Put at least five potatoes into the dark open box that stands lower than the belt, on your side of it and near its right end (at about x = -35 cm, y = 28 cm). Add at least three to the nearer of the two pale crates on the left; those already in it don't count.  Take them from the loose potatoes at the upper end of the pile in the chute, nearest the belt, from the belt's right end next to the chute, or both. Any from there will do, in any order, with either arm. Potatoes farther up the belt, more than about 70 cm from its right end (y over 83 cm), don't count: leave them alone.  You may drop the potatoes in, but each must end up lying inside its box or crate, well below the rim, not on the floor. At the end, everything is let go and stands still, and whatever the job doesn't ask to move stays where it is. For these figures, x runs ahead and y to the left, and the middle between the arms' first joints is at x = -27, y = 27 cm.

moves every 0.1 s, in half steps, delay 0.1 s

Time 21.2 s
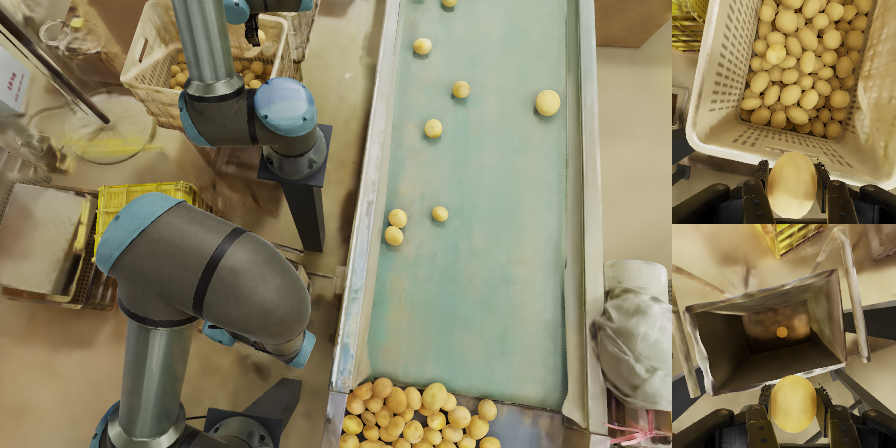C575 R454794288500600500548500588038 L437775473500600500497500600039

R452618496 L396570546
R462606496 L412570538
R478578498 L448560520
R486556500 L470550512
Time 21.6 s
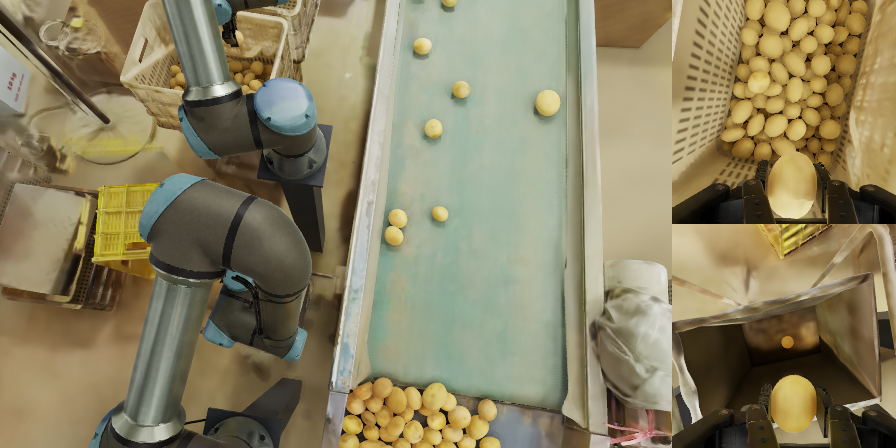C575 R446815287500600499548500588038 L419788481500600500497500600039

R496526502 L490526504
R498510502 L494512502
hold
hold
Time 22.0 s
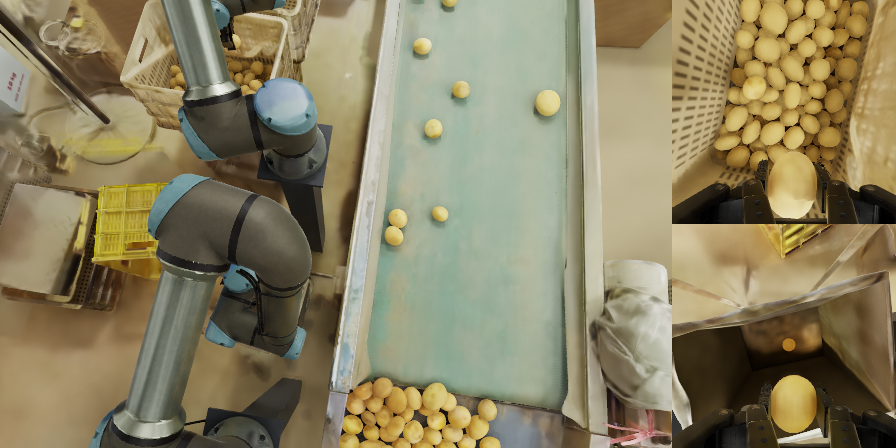C575 R445820287500600499548501588038 L417792482500600500497500600039

hold
R500494500502500500525 L500496500500500500540
R500490500500500500525 L500490500500500500540
R504468500500500500525 L510468494500500500540
R510448502500500500518 L518450490500500500534
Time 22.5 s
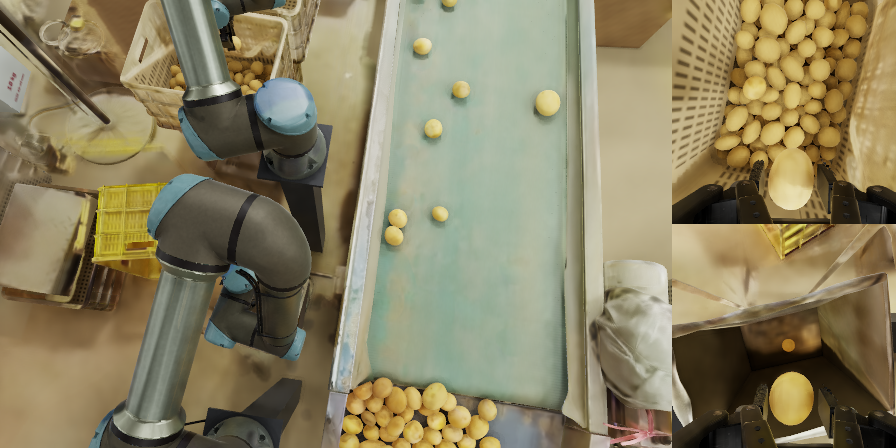C575 R445819287500600500548500588052 L417791482500600500497500600052

R522418502500500500505 L548434478500500500522
R532402502 L572432470500500500509
R546384504 L604432456
R554376504502502500500 L616434450500502500500
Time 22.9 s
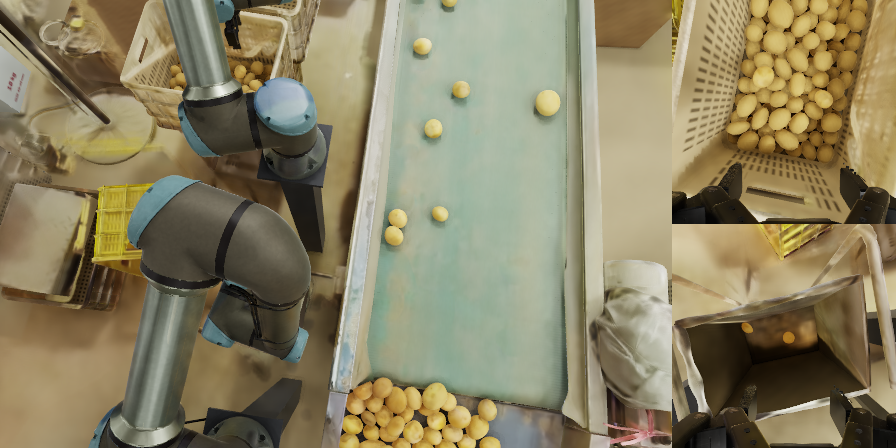C575 R449804287500600499548501588063 L427780478500600500497500600080

R562370506 L626438444
R564370504500504500500 L626442444
R566372504 L628448444500502500500
R568374504 L630450444
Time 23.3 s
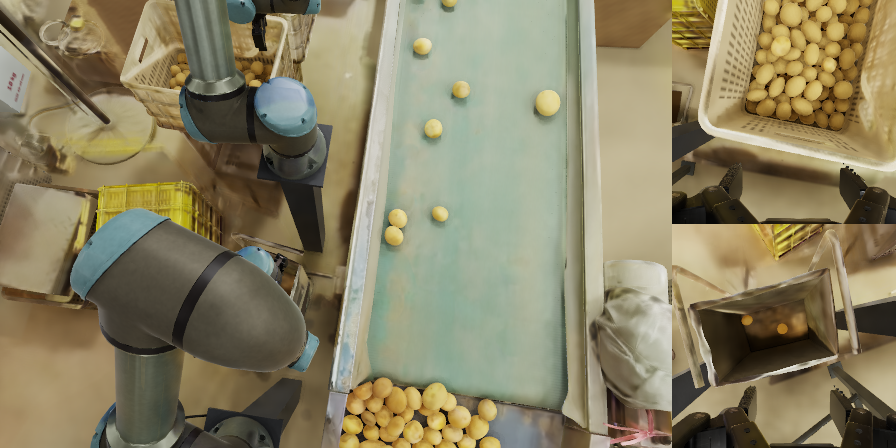C575 R460780288500600500549501587063 L449769467500600500498500600080

R574376504502502498500 L630452444500504500500
R578378506 L630452442
R588386508 L628452442
R594392510500502500500 L630452440500502500500
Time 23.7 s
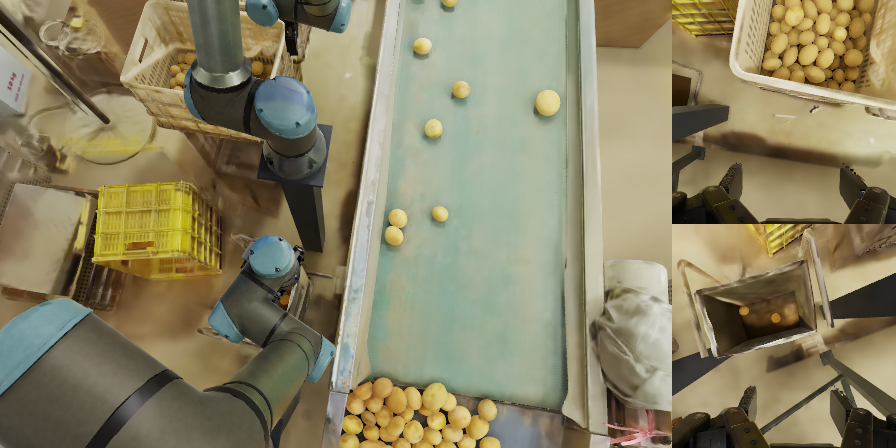C575 R473758289500600500550500587063 L473760457500600500500500600080

R606404514 L630452440
R612412520500504500500 L630454438
R622434530 L628458438500502500500
R626448538 L628460434
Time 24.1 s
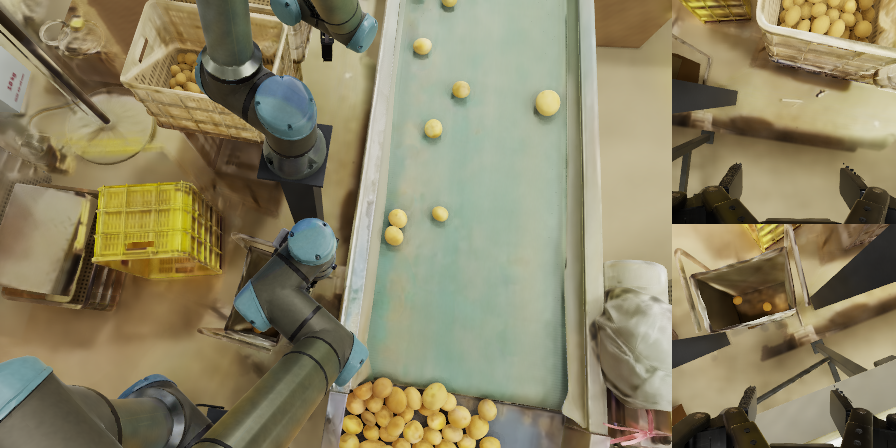C575 R493740292500600500551500586063 L497752446500600500501500600080

R628472550 L626464430500504500500
R626486558500502500500 L626468424
R624502566 L620474416
R624506568500504500500 L618478412
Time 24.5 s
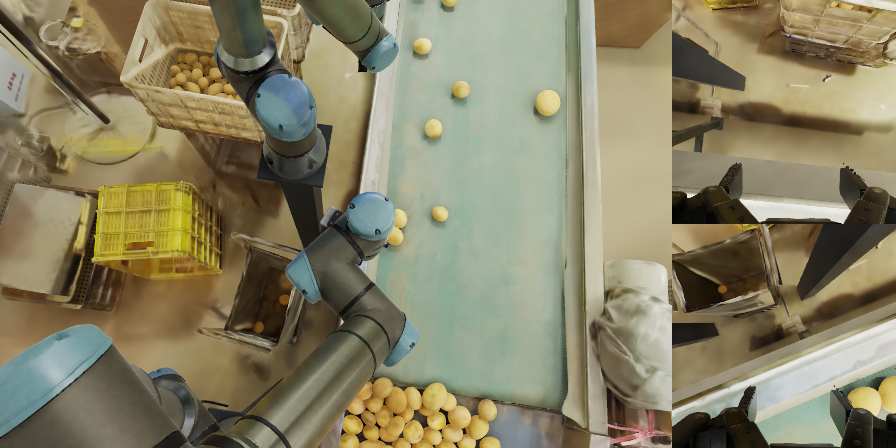C575 R513735300500600500552500585063 L517746435500600500503500600080

R624508570 L614482404500502500500
R624506570 L612486400
R622510570500502500500 L608490394500504500500
R622512570 L606492394
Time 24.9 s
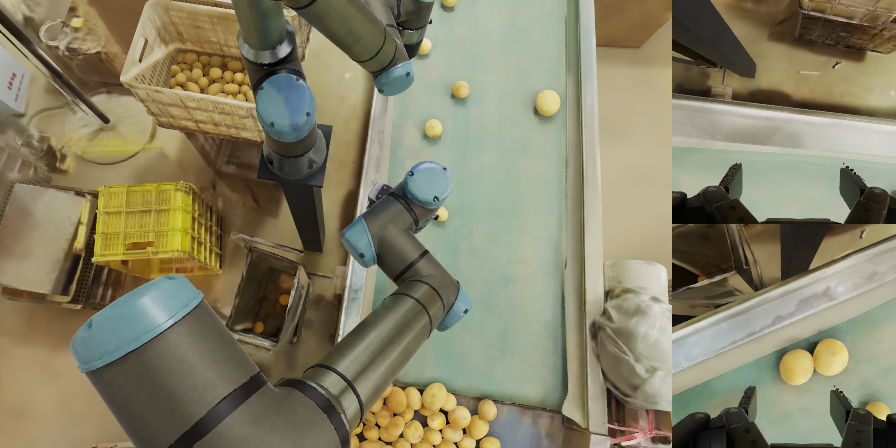C575 R539736315500600500553500585063 L541742415500600500504500600080

R614520566500504502500 L598500398
R608524562 L592506406
R582536546 L574520424500502500500
R564544534 L560530440
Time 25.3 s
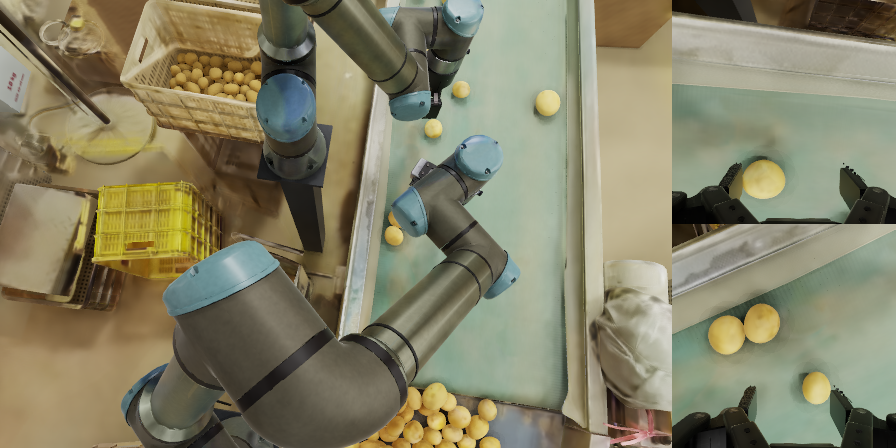C575 R559739327500600501555500584063 L559743397500600500505500600080

R532544516 L532534466
R518536508 L518532482
R504518500 L504518496
R502510500 L500508498
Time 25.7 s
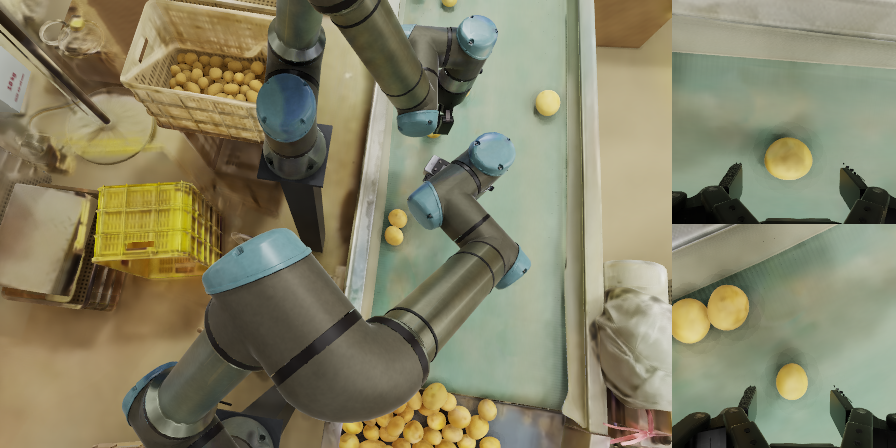C575 R565745330500600501555500584063 L565748391500600500506500600080

hold
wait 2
R500524500 L498522500
R500544500 L500542500
R500564500 L500562500
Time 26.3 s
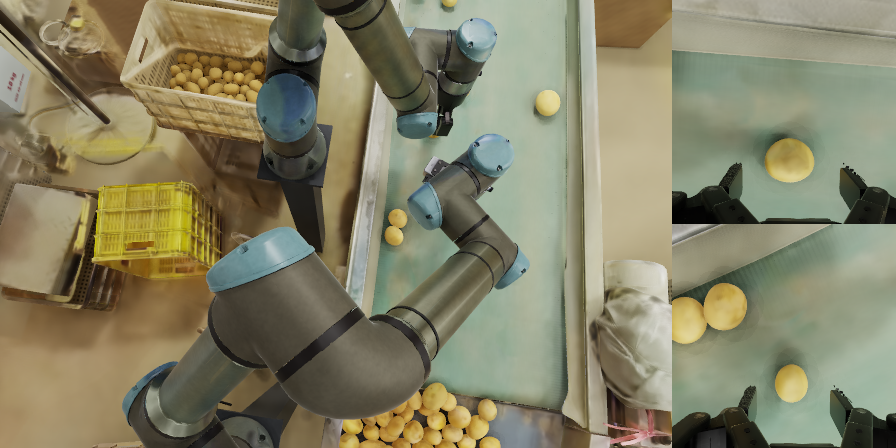C575 R566748331500600500555500584063 L565751391500600500506500600080

R500566500 L500564500
R500554500 L498554500
R500540500 L498538500
R498520500 L500518500
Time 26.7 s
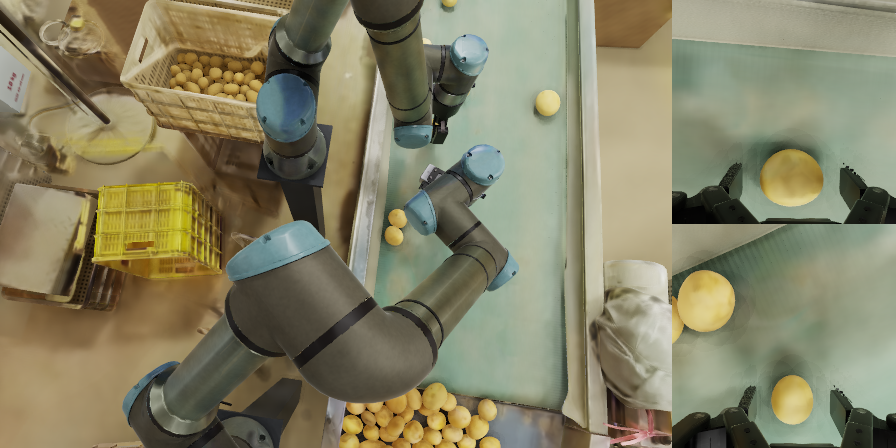C575 R566759331500600501555500584063 L565761391500600500506500600080

R498510500 L500508500
hold
hold
R498500498498500498460 L500500500500500498460
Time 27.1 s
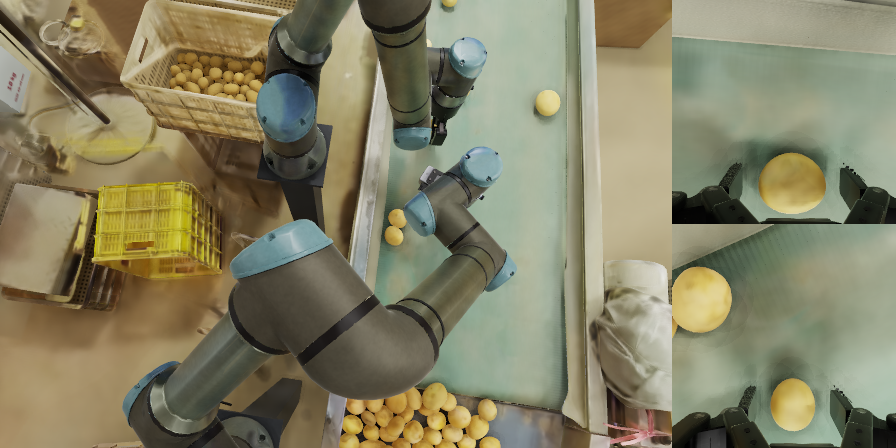C575 R566761331499600500555500583063 L565763391500600500506500600080

R500500498498500498460 L500498500500500498460
R500498500500500500460 L500500500500500500460
R502498502502500500460 L500500500500500500460
R502498500500500500464 L502500500500500500460
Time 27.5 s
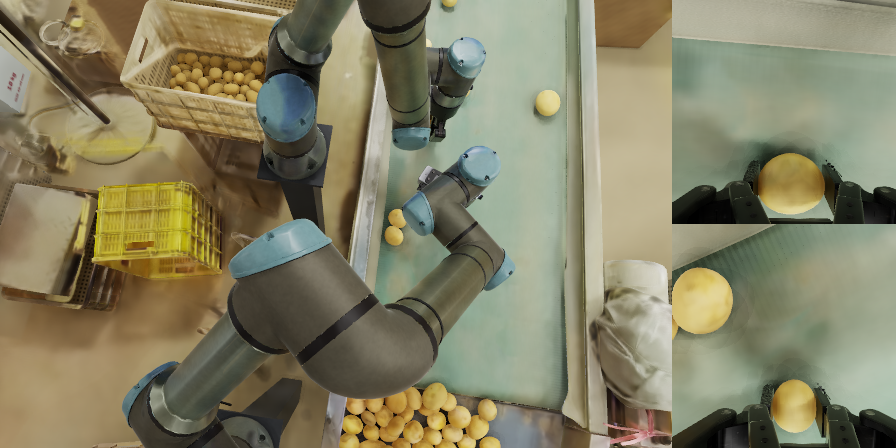C575 R565761331500600500555500584036 L565763391500600500506500600053

R502498500500500498464 L500500500500500500460
R500498500500500500464 L500500500500500500460
hold
hold
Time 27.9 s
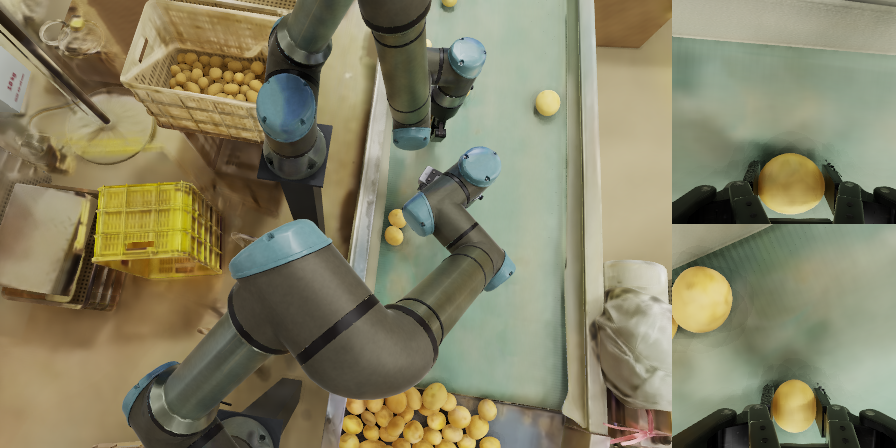C575 R566761331500600500555500583035 L565763391500600500506500600053

hold
hold
R500484500 L498484502
R498470498 L496470502
R492444496 L492440510
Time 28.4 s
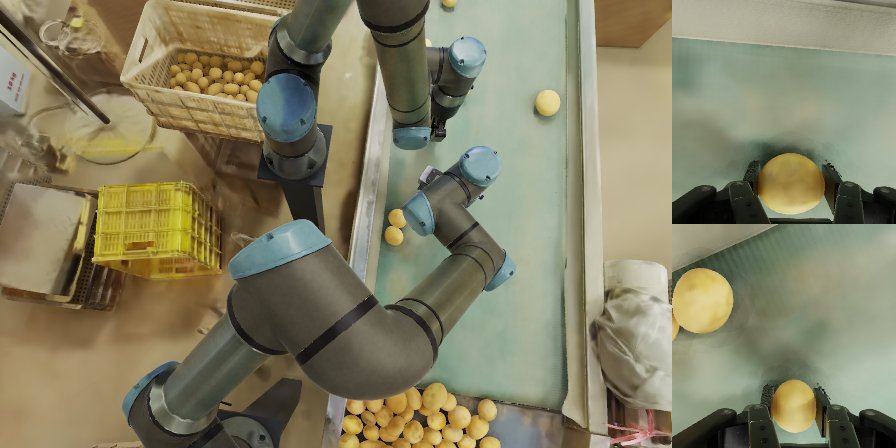C575 R566759331500600500555500584035 L565761391500600500506500600053

R486430492 L488424516
R468410484 L476402532
R456400476 L468394540
R430402462 L444402564
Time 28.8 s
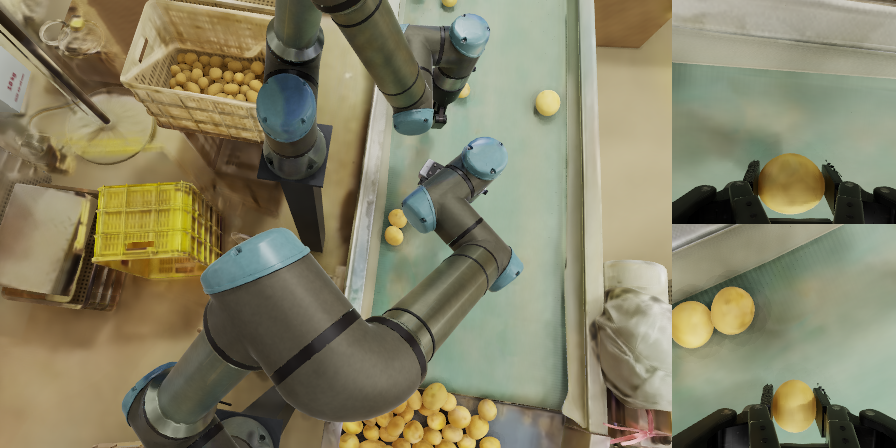C575 R562745329500600500555500584035 L561747394500600500506500600053

R416412452 L428418578
R394440440 L408458596
R388460434 L402486598
R382482430 L396514602
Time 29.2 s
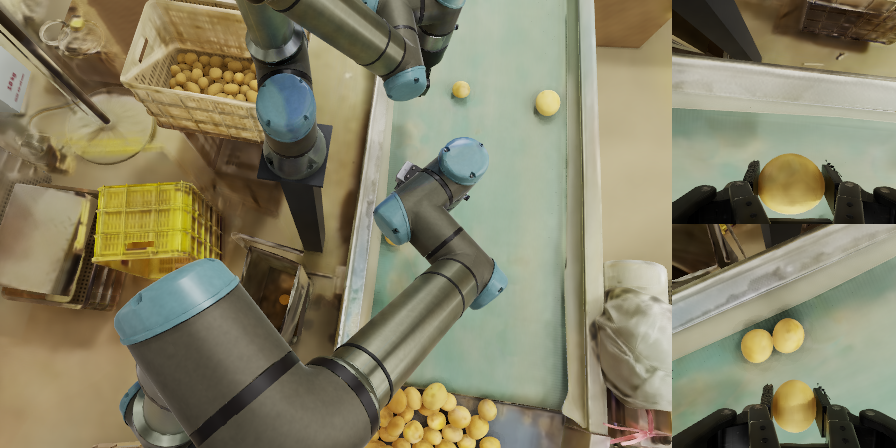C575 R546731319500600500555500584035 L547734409500600500506500600053

R382488430 L398518600
R382494430 L392528596
R382494430 L390532590
R380500432 L384538580
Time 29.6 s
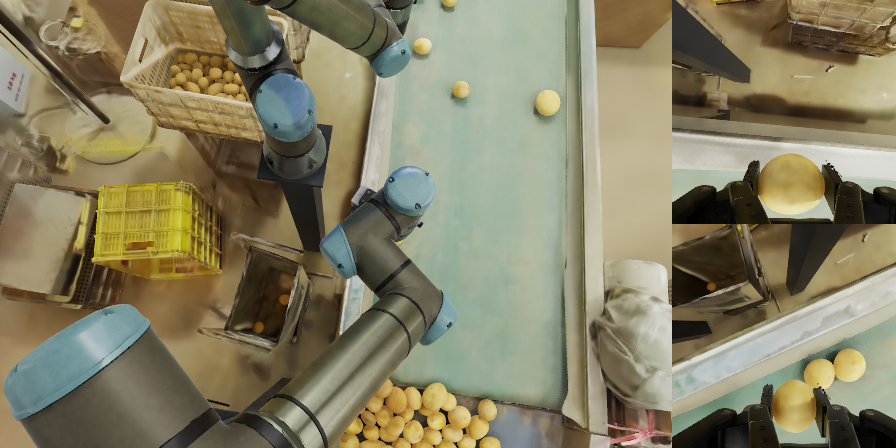C575 R527728308500600500555500584035 L530737426500600500506500600053

R378508434 L382540574
R378528444 L376544564
R380542452 L376544560
R384566464 L372546554
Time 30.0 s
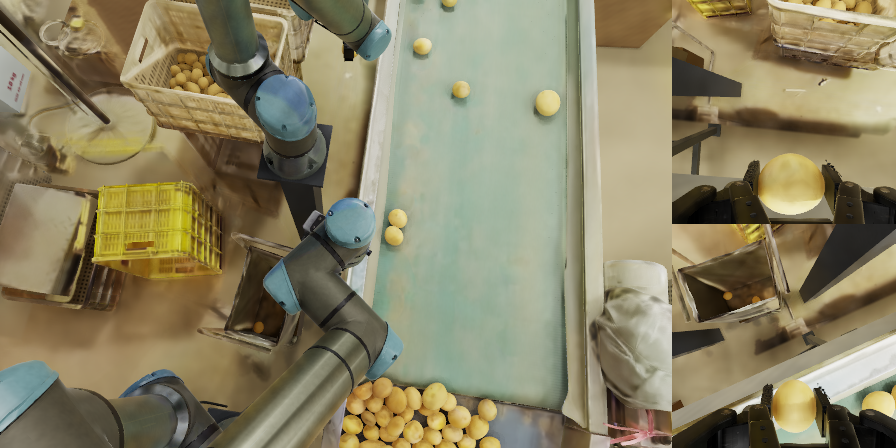C575 R502731295500600500555500584035 L506746441500600500506500600053

R390578470 L372548552
R398594480 L370550550
R406602484 L372548548
R414612488 L370548546
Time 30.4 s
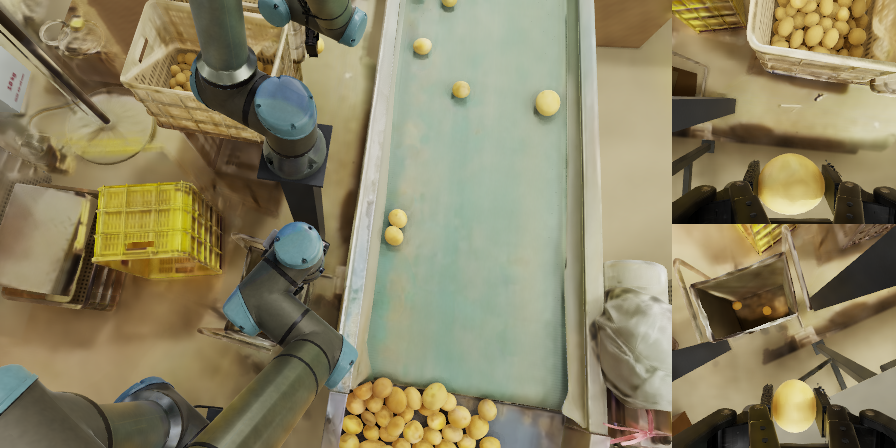C575 R483745290500600501555499584035 L482755450500600500506500600053

R418616490 L370548546
R424620492 L370550546
R426622492 L370548548
R430624492 L370550546
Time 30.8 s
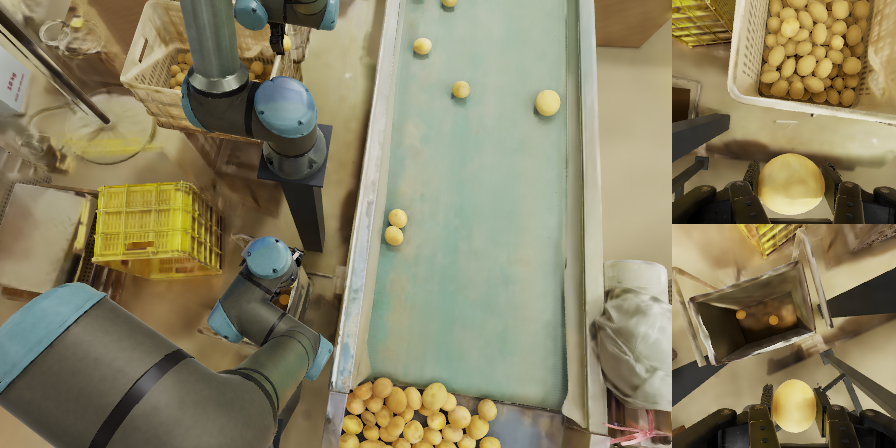C575 R468766289500600501555499584035 L458764458500600500506500600053

R430624492 L368550548
R432624492 L370554546
R434624492 L370554546
R436626492 L372560542
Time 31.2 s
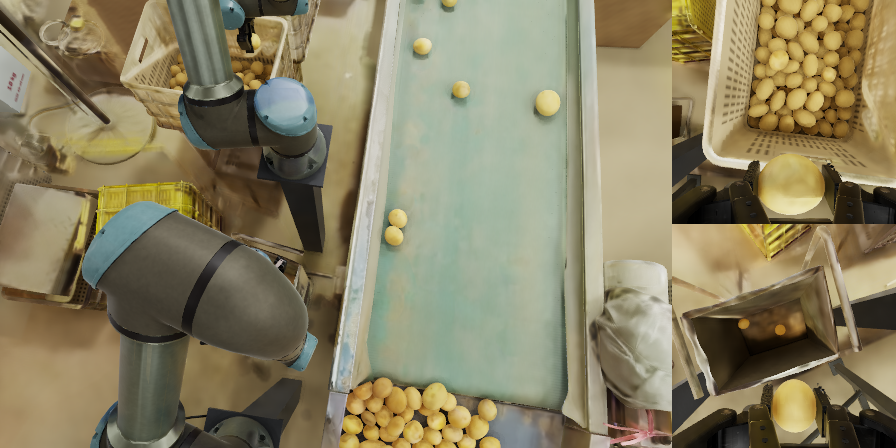C575 R456789288500600501555499584035 L434773467500600500506500600053

R438628492 L374562542
R448616494 L394566536
R458604494 L410566530
R476576496 L446558518
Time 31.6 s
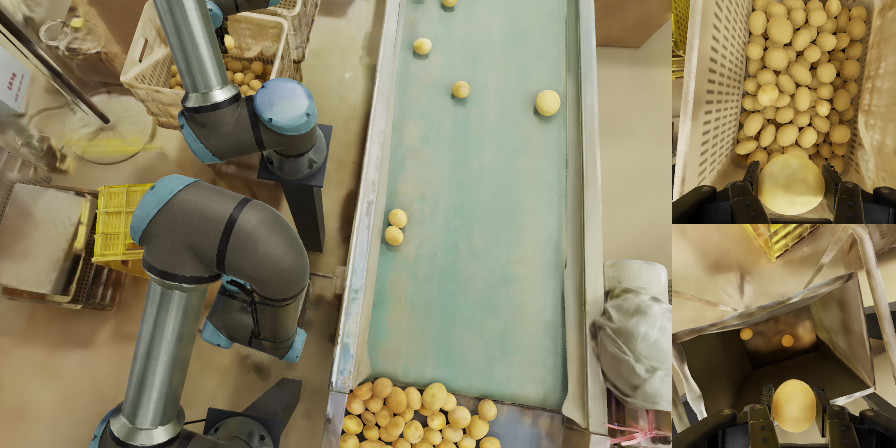C575 R446811287500600501555499584035 L412785474500600500506500600053

R486558494 L470548510
R496528496 L494526504
R496512496 L496512502
hold
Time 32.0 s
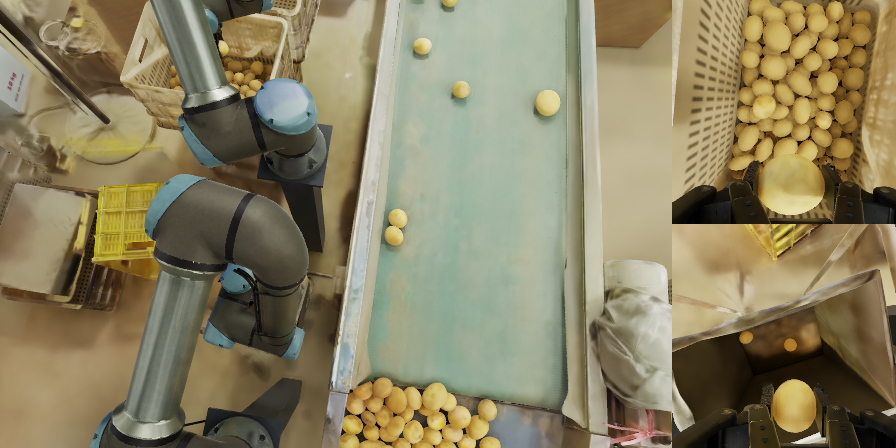C575 R443820287500600501555499584035 L407793476501600500506500600053

hold
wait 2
R500496498498500500532 L498498502500500500522
R500490498498500500532 L498496502500500500522
R504466500500500500532 L500486500500500500522
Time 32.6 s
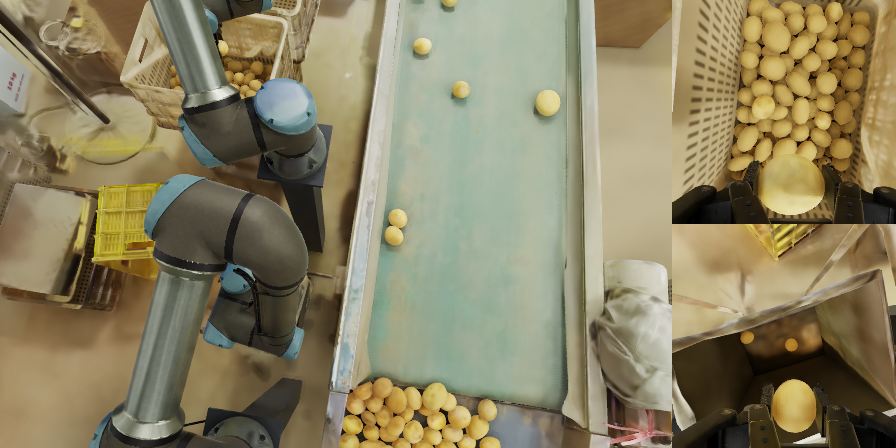C575 R443820287500600500555500584039 L407793476500600500506500600056

R508448502500500500524 L500476502500500500516
R522418504500496500511 L500464500
R534402504500490500500 L500460500
R552382504502480500500 L500450500
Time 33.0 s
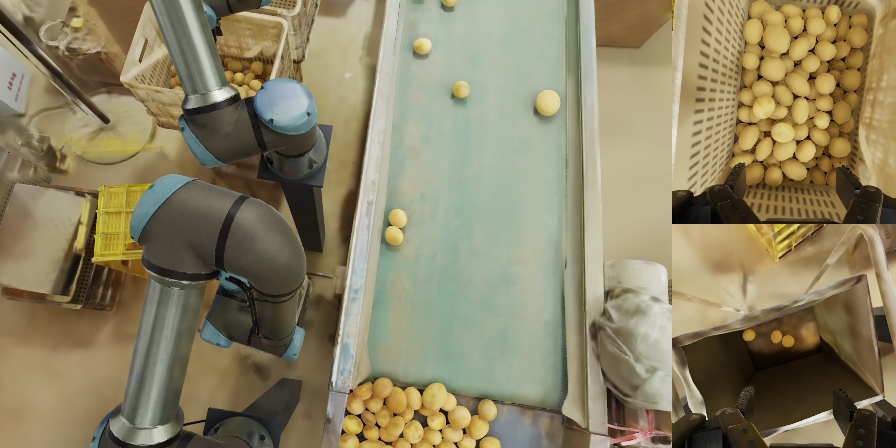C575 R445809287500600500554500584067 L407788476500600500506500600075

R560374506500472500500 L500446500
R568370508500466500500 L500440498
R568370510500462500500 L500440498
R572372508502462500500 L500438498
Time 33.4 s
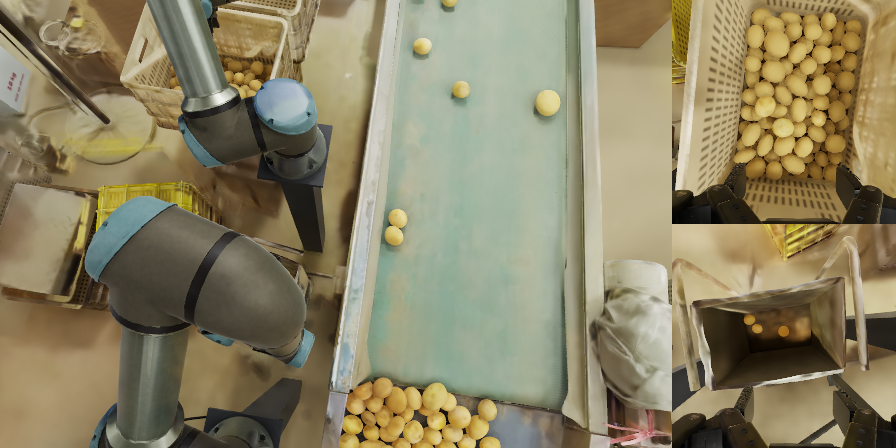C575 R456786288500600500537501593067 L407779476500600500506500600075

R574374508500460500500 L502440500
R580376506500462500500 L502448498
R584378510500460498500 L500458500
R592384510502462498500 L500472500
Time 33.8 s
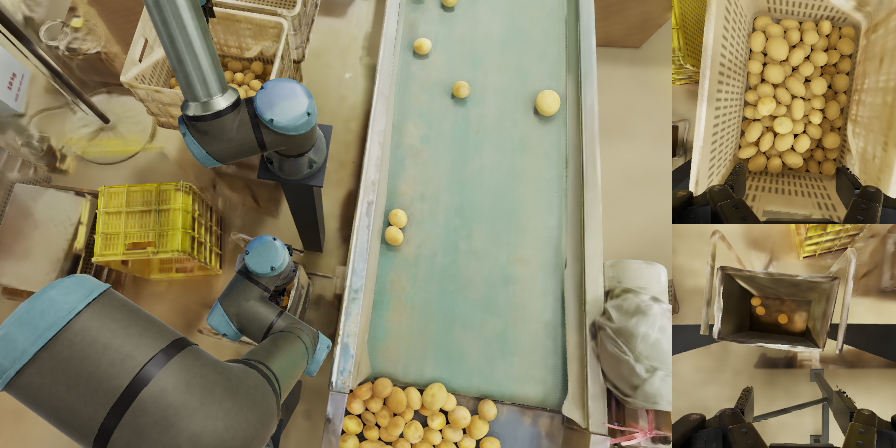C575 R468766289499600499516501599067 L407769476500600500506500600075

R598390512500460498500 L500478500
R610404516500462500500 L500488500
R616414522500462500500 L500494500
R626440534500462500500
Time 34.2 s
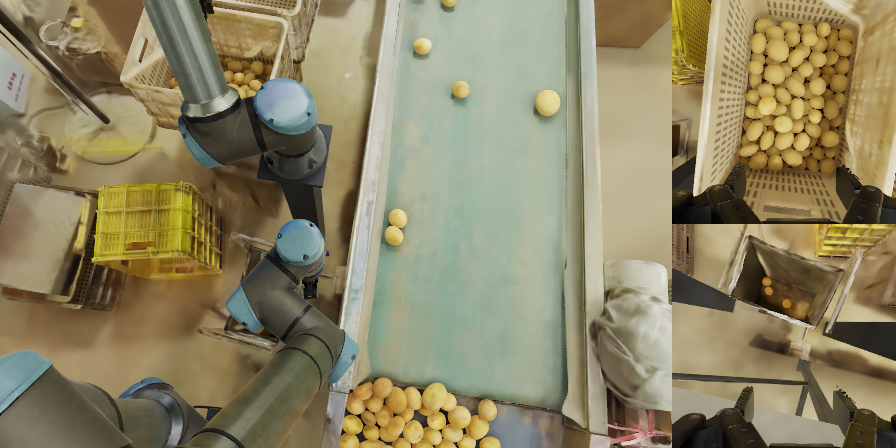C575 R485745291500600499491501600067 L407765476500600500506500600075

R630460544500460500500
R632484558500460500500
R628494566500462500500
R620502582500462500500
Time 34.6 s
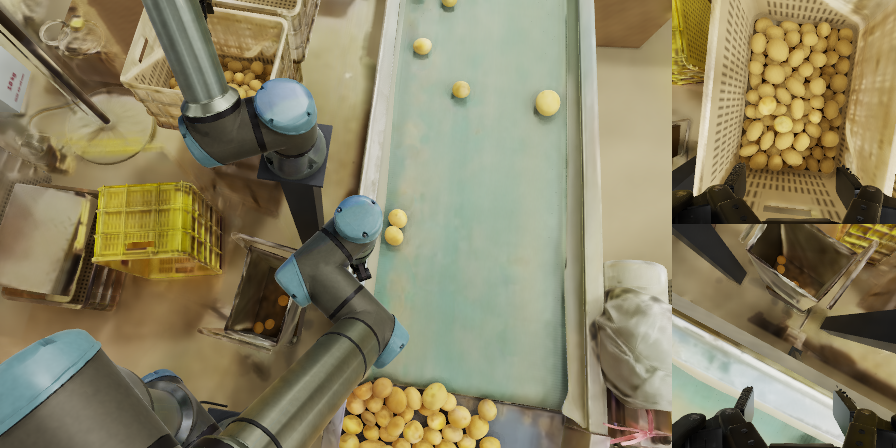C575 R512736301500600500463500593067 L407765476500600500506500600075

R614504590500462500500
R598512594500464500500
R584520592500466500500
R558536576498474500500
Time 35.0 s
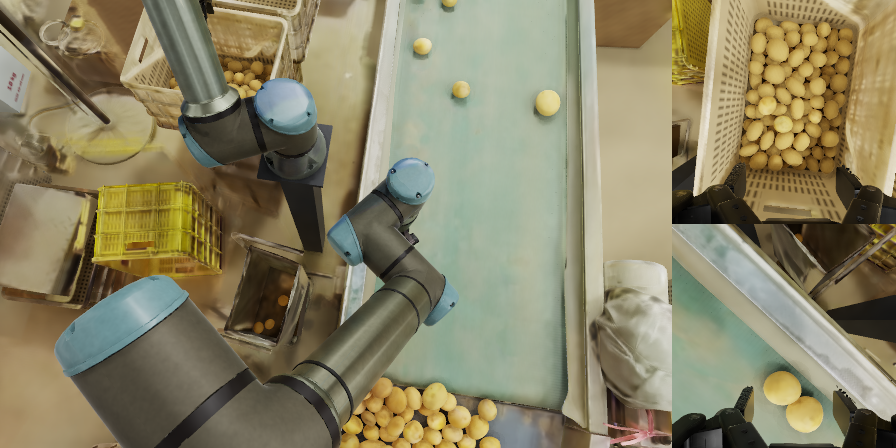C575 R532737317500600500442500582067 L407765476500600500506500600075

R542546562498480500500
R520544532498490500500
R512536516
R502520502
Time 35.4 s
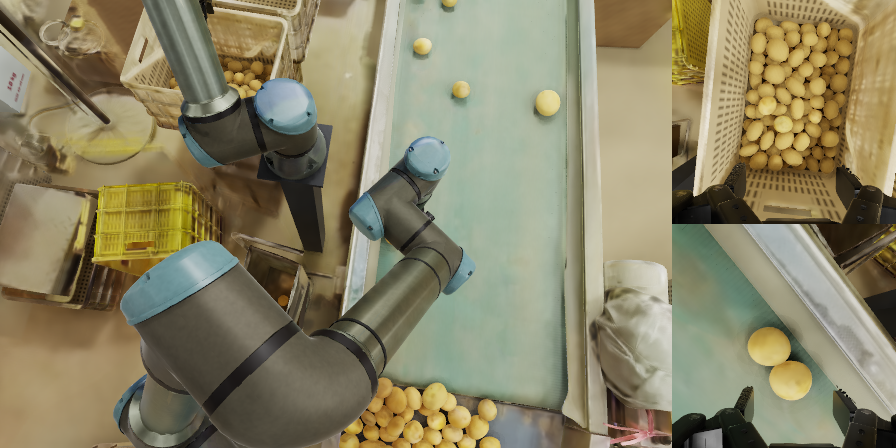C575 R539744327500600499433501575067 L407765476500600500506500600075

R502510500
hold
hold
R502522500
R502544500
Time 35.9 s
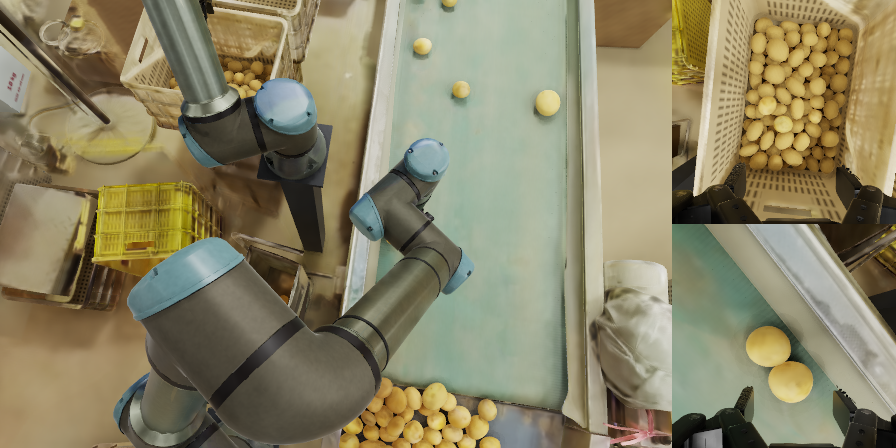C575 R539746327500600499433501575067 L407765476500600500506500600075

R500564498
R500568498
R500554498
R500540498
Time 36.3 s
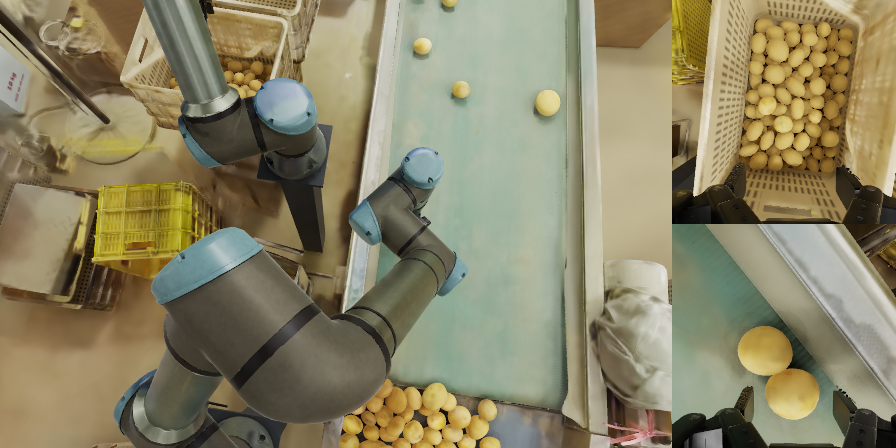C575 R539756327501600499433501575067 L407765476500600500506500600075

R500520498
R500510498
hold
hold
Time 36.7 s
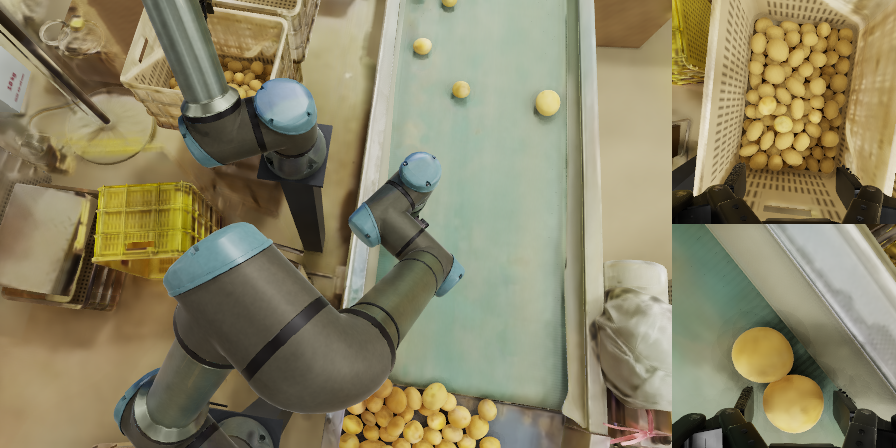C575 R539760327500600499433501574067 L407765476500600500506500600075

hold
R500500498500500502460
R500500500502500502460
R500500500502500500460
R502498502500500500460
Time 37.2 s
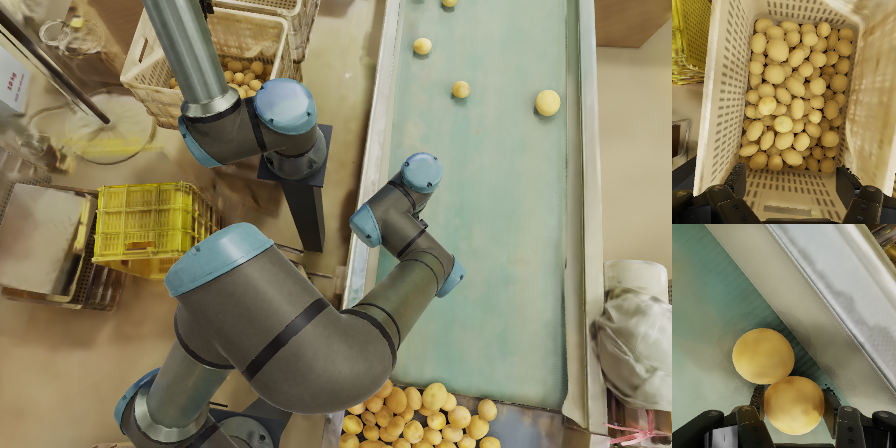C575 R539760327500600499433500574049 L407765476500600500506500600075

R500498500500500500460
R500498500500500500460
hold
hold
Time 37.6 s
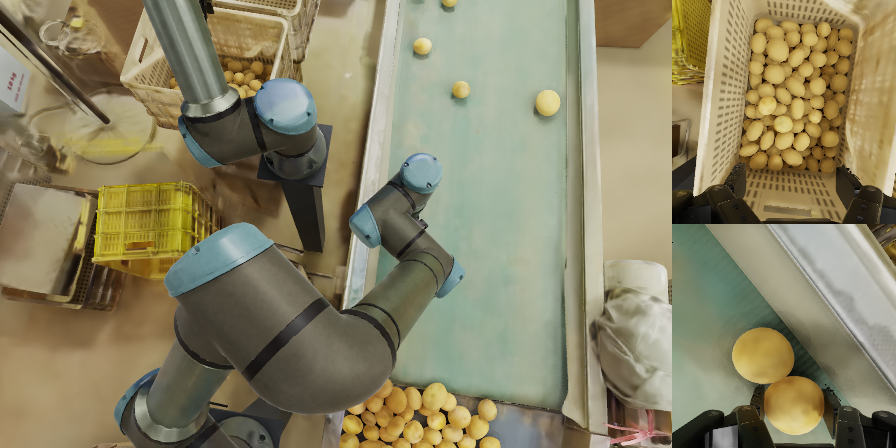C575 R539760327500600500433500574049 L407765476500600500506500600075

hold
R500484500
R500468500
R496440494
R492422488
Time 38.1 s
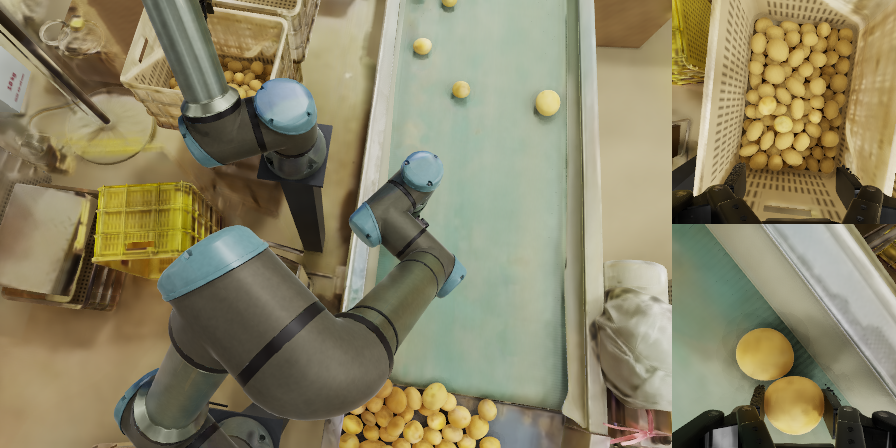C575 R539756327500600500433500574049 L407765476500600500506500600075

R478402466
R468396450
R444408424
R424428410
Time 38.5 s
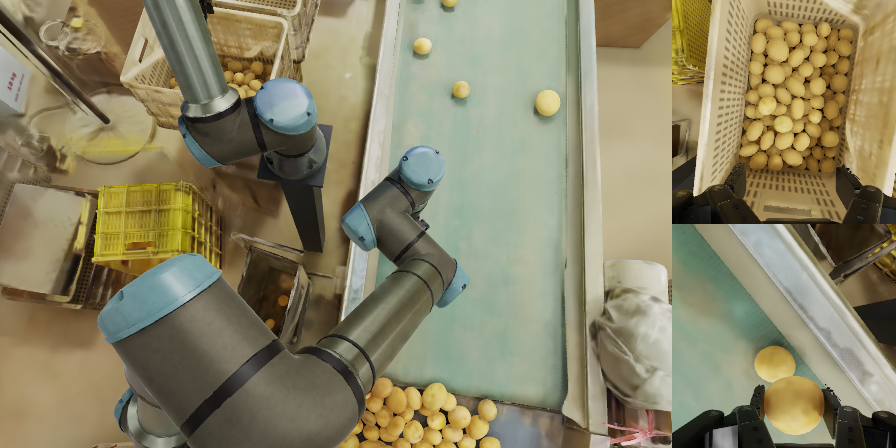C575 R534739320500600500433500574049 L407765476500600500506500600075

R400460402
R392480406
R380498416
R372502424
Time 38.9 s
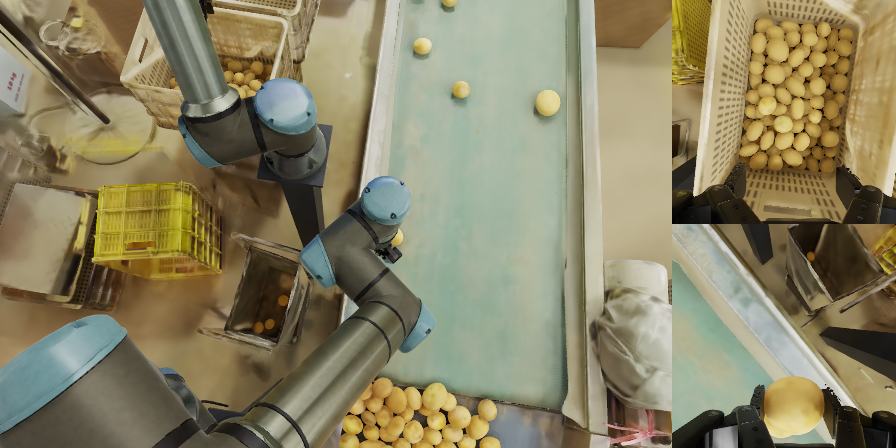C575 R516731303500600500433500575049 L407765476500600500506500600075

R368524442
R370546454
R380578470
R388594476
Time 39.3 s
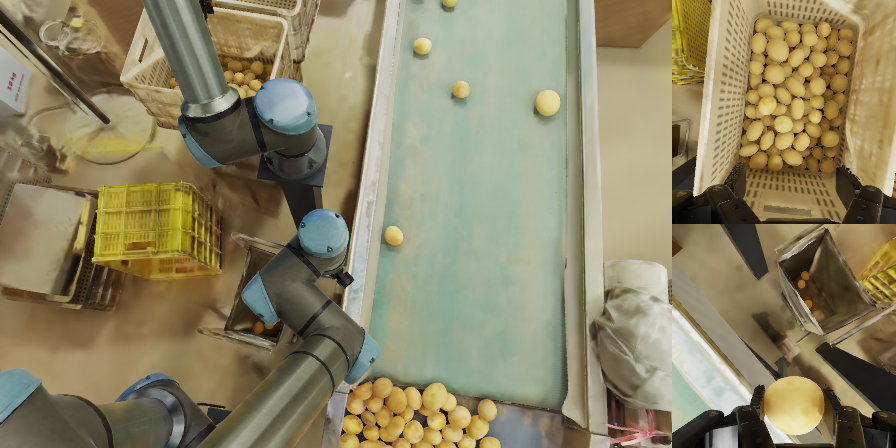C575 R493737293500600500433500575049 L407765476500600500506500600075

R400612484
R406618486
R414624490
R416626488
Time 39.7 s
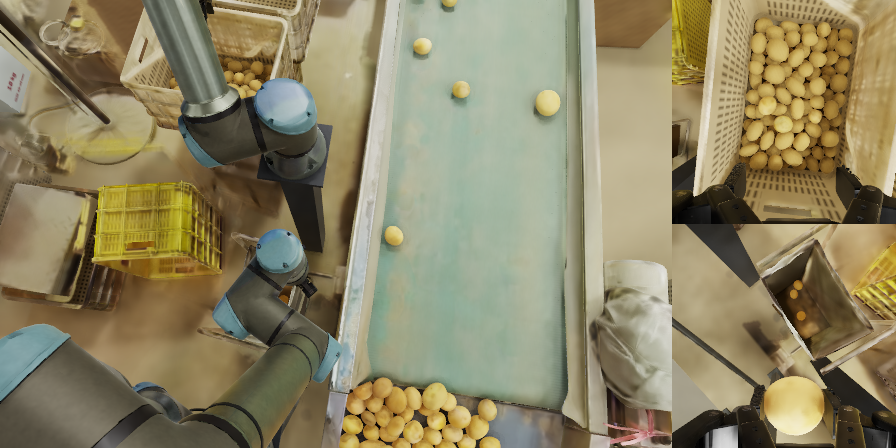C575 R474757290500600500433500575049 L407765476500600500506500600075

R420630490
R422632490
R426634490
R428634490
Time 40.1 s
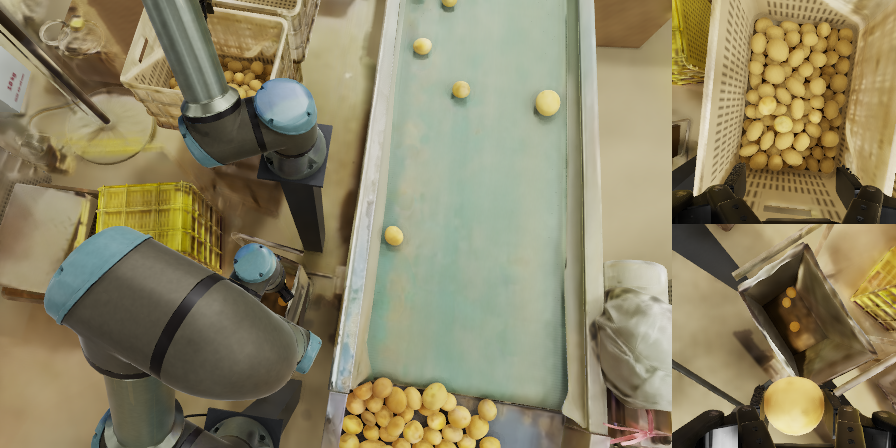C575 R460780289500600500433500575049 L407765476500600500506500600075

R430634490
R432634490
R444624492
R456612492
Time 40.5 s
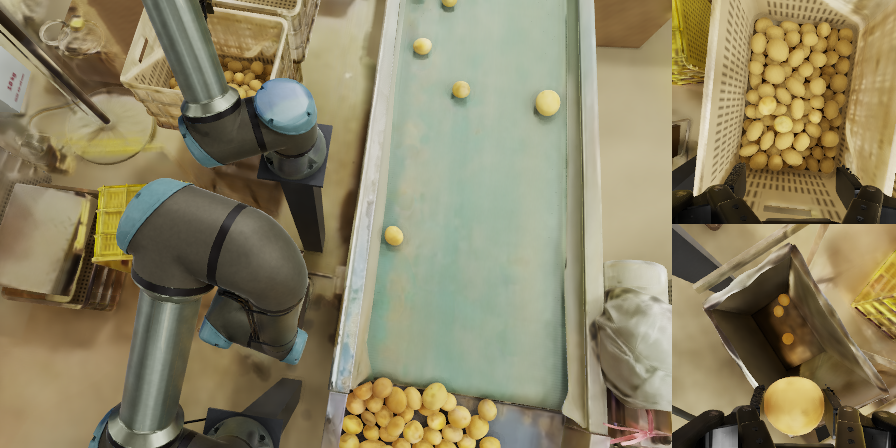C575 R447805287500600500433500574049 L407765476500600500506500600075

R474582496
R486560496
R496528498
R498514496
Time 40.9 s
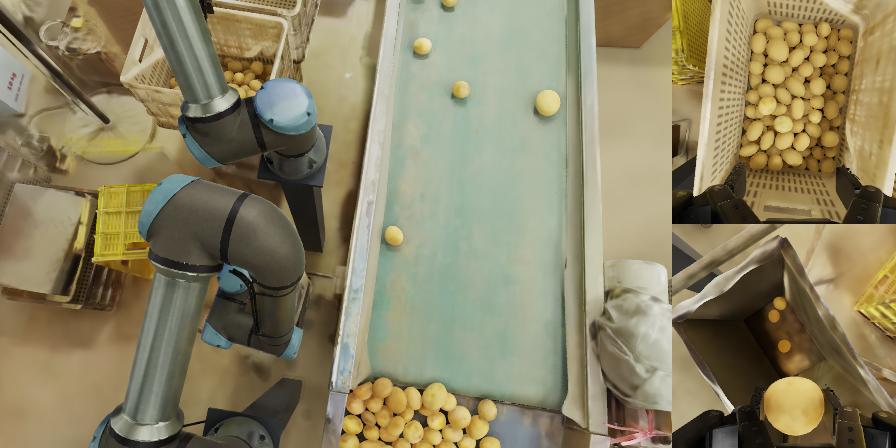C575 R443819287500600500433500575049 L407765476500600500506500600075

hold
hold
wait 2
R500496498500500500526
R500490500500500500526
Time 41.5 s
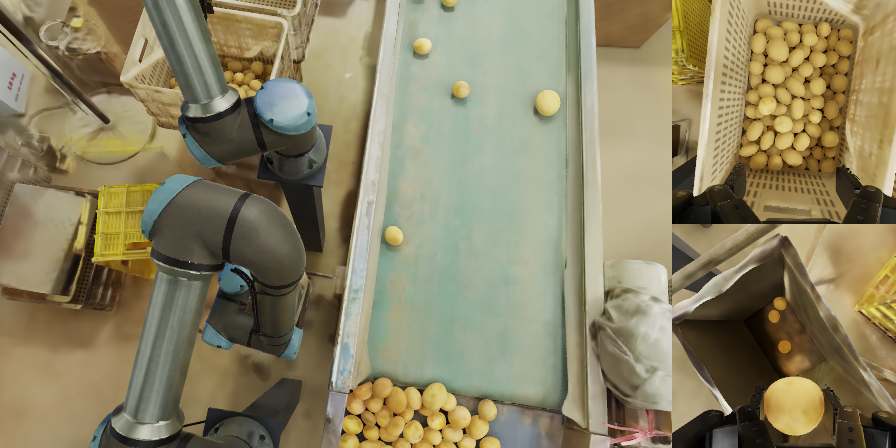C575 R443820287500600500433500575049 L407765476500600500506500600075

R504464500500500500526
R508444502500500500519
R524414502500504500506
R536400506500506500500
